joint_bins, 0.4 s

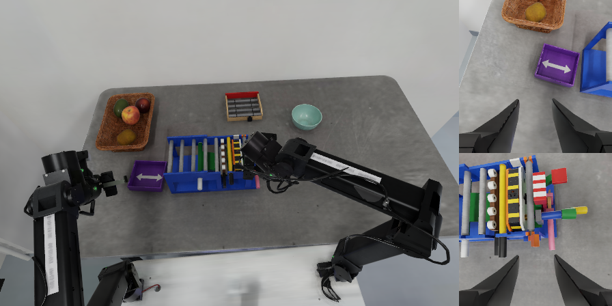R joints 50 81 74 -55 14 52, 255 -81 193, 47 14 -87, -6 -98 -19, 40. L joints 14 51 60 -61 6 3, 233 349 226, 58 8 -81, 16 -99 2, 35. Camera -134 23 865, 57 -4 -82, -8 -100 -1

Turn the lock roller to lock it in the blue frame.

110 96 93 161 102 121 117 128 128 128 128 128 128 100
